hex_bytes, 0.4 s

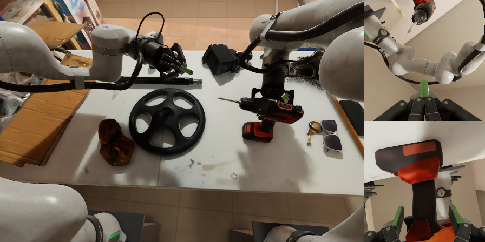R 301 586 334, -14 44 -88, 97 -13 -22, 77. L 2 414 404, 80 -3 -60, 46 -60 65, 0. Camera 699, -4 88 48, 100 4 0

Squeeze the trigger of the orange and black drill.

7FE7FE74B800800800259800800800800800800FFD
